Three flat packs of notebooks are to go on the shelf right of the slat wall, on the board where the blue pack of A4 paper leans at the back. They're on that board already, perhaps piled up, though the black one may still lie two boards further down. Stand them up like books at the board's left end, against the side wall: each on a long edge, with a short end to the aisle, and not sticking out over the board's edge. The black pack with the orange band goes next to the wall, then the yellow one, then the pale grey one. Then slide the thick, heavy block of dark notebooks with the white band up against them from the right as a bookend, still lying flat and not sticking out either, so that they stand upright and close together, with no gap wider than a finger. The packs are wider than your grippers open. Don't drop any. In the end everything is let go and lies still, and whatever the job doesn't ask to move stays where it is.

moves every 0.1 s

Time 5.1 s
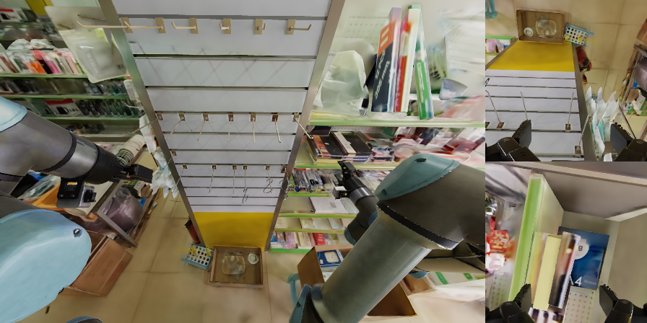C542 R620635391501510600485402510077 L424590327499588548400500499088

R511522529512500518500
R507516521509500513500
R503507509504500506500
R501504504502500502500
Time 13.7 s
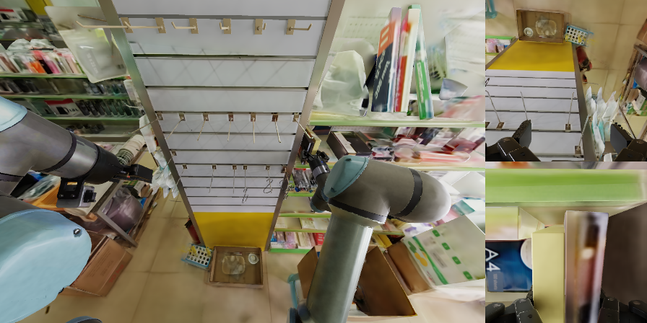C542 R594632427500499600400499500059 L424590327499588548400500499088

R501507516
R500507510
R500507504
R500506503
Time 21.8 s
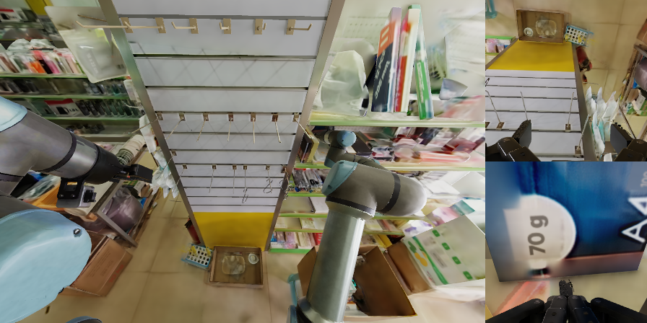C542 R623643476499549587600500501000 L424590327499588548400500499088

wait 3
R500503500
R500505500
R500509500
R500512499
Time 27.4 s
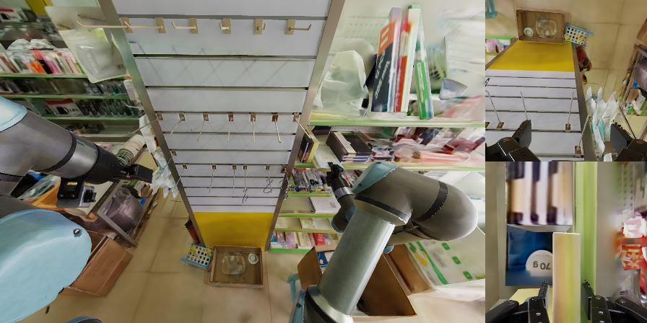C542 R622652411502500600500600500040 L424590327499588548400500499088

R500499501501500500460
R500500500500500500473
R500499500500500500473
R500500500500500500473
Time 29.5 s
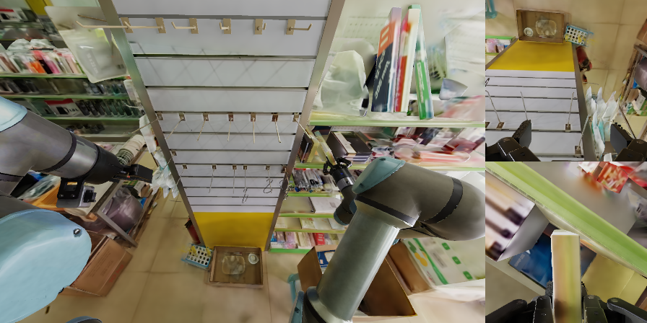C542 R620637414501500600414551501027 L424590327499588548400500499088

R495493511500499534490
R495496515500499533490
R496497517500499532490
R497500523500499525490
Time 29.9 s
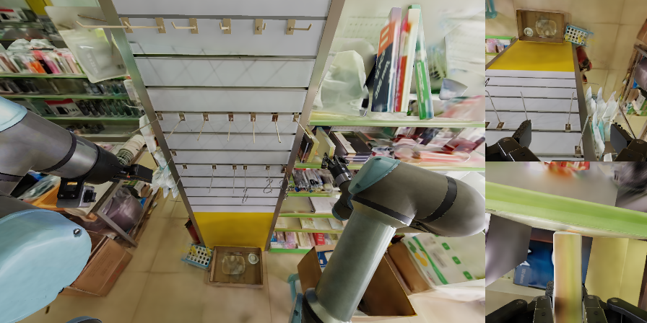C542 R619636419500500600401513500027 L424590327499588548400500499088

R498502527500499519490
R499503527500500510490
R499504524500500505490
R500503515
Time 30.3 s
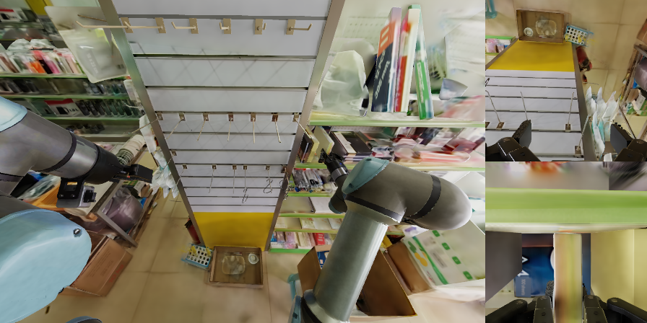C542 R618637428499500600400500499027 L424590327499588548400500499088

R500503509
R500501503
R500501502
hold
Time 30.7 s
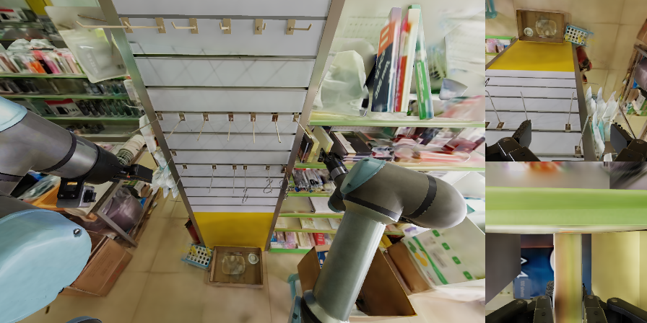C542 R618637429499500600400500499027 L424590327499588548400500499088

hold
R500501500500500500517
R500500500500500500517
R500500500500500500517
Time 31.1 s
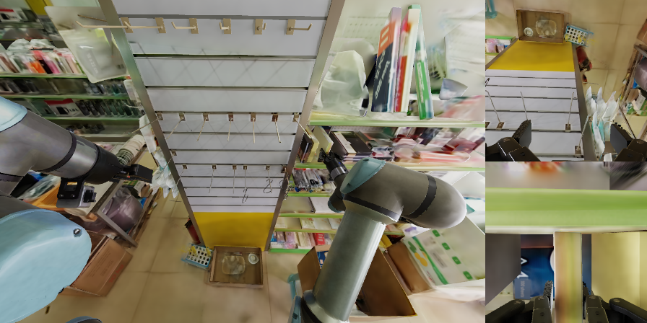C542 R618637429499500600400500499031 L424590327499588548400500499088

R500500500500500500513
hold
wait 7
R500500499
R500500497
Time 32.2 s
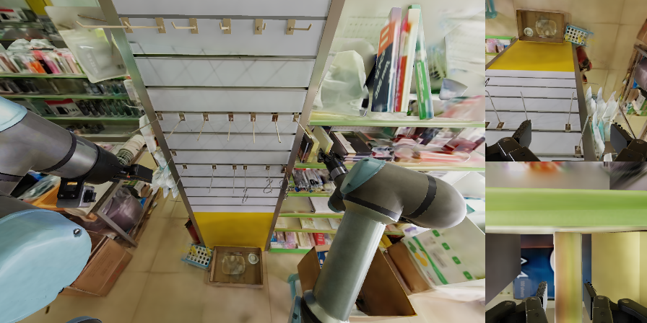C542 R618637429499500600400500499044 L424590327499588548400500499088

R499500485
R500499474
R503498458
R506497451
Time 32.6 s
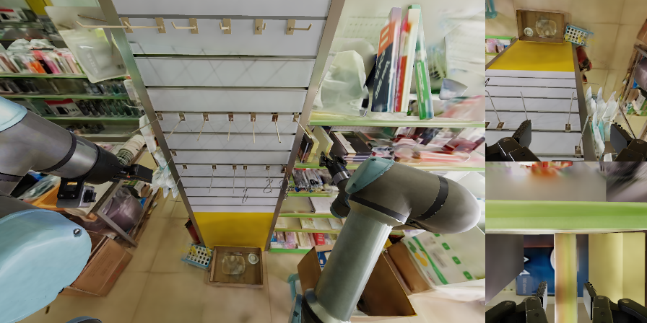C542 R619637419499500600400500499044 L424590327499588548400500499088

R519492453498500502500
R531487462495500505500
R549480480489501511540
R558477492485502515540
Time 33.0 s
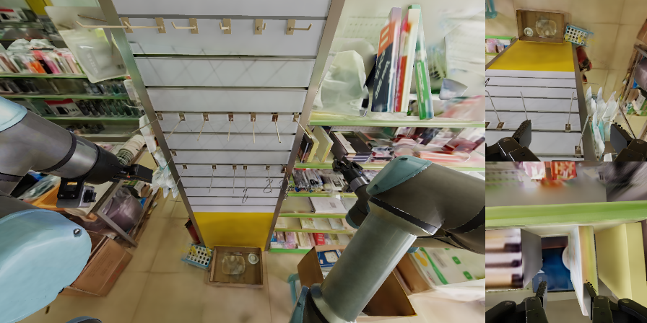C542 R628634407499506600400494499044 L424590327499588548400500499088

R566474504482504518540
R568474506481505519532
R565474507481506518520
R563475506482506517509
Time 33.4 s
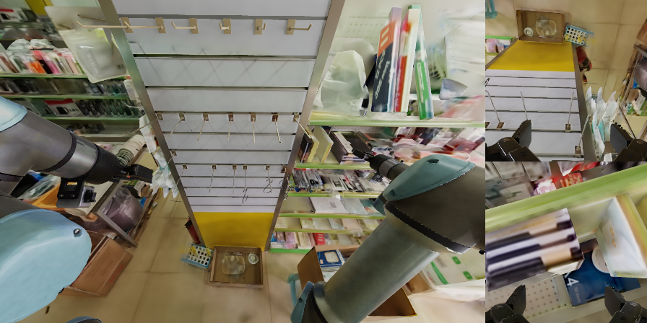C542 R654624410500532595405469511087 L424590327499588548400500499088

R547481505487505512500
R535486503491504509500
R515494501496502504500
R508496500
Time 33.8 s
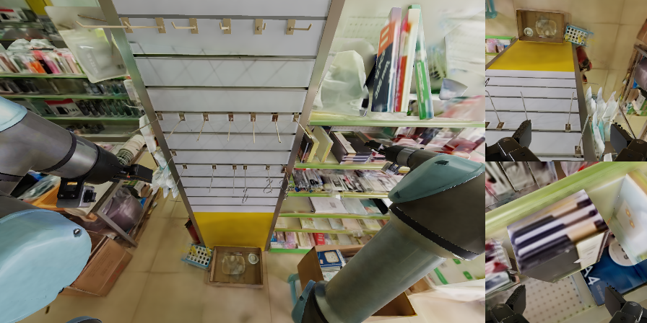C542 R665620411500542591410461518087 L424590327499588548400500499088

hold
hold
R503500508
R505501516
R512503535499500500500
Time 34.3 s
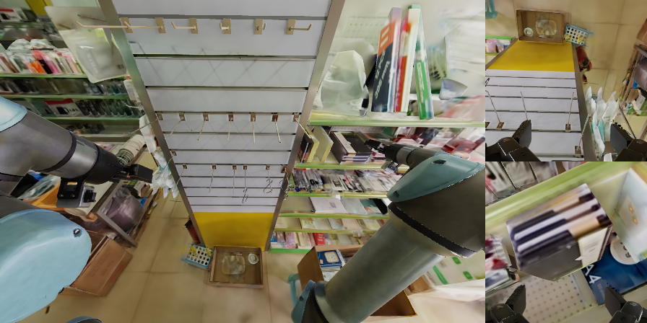C542 R667619415501542591410462519087 L424590327499588548400500499088

R515506548
R519508560497500500500
R518510561
R514513556
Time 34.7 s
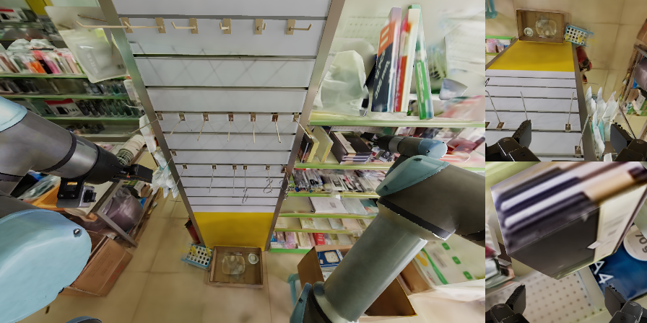C542 R673621435501544590409462520087 L424590327499588548400500499088

R509516550
R501519540
R497520534
R490518523
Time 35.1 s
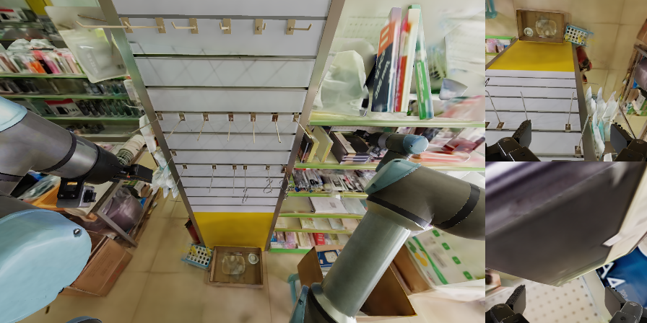C542 R674627449501545590410462520087 L424590327499588548400500499088

R487513516
R481508508499500500500
R478505504
R472504502499498501500
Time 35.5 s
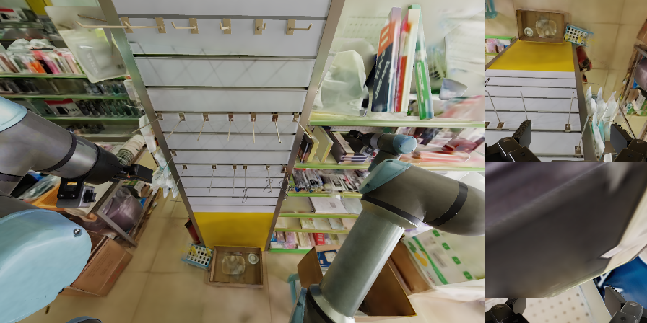C542 R669630452502545589409463520087 L424590327499588548400500499088

R469501503
R470500503
R469500503500498500500
R470500502
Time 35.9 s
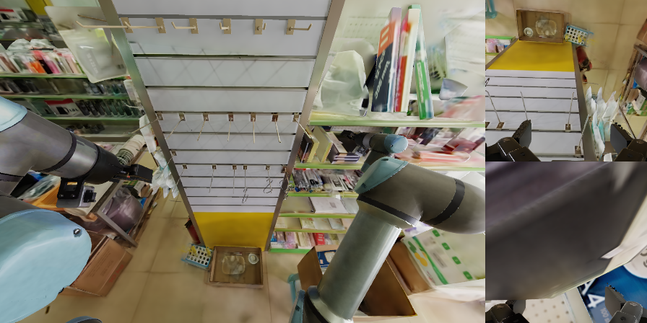C542 R658630452499545589409462519087 L424590327499588548400500499088

R470500503
R470500503500498500500
R470499503
R470499502
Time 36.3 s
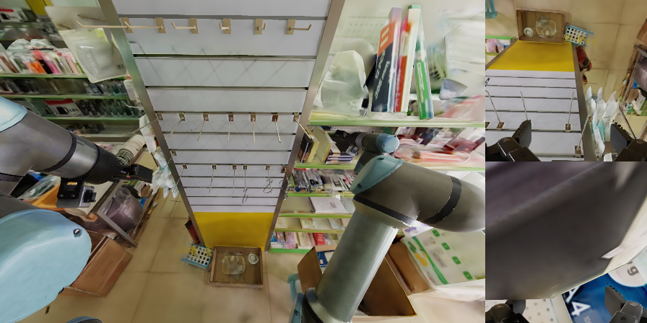C542 R648630453498545589409462517087 L424590327499588548400500499088

R468500503500498501500
R469500503
R469500503
R469500503500498500500
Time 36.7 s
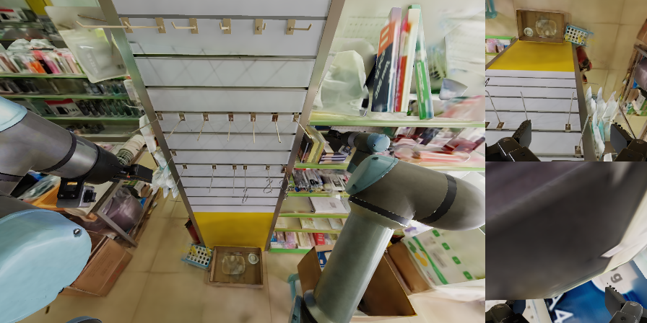C542 R638630454497545589409462516087 L424590327499588548400500499088

R469500502
R471500502
R471500502500498500500
R474500503
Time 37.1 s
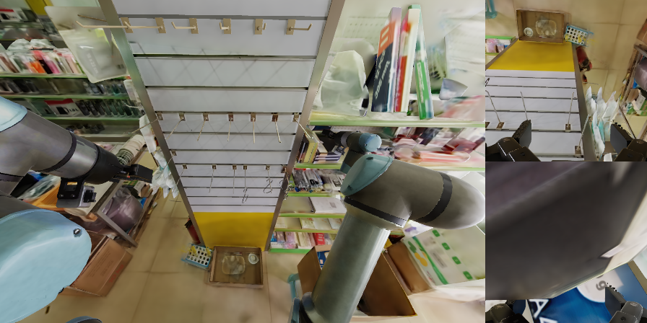C542 R630630454496545589409462515087 L424590327499588548400500499088

R477499502
R481499502
R483499502
R487500502
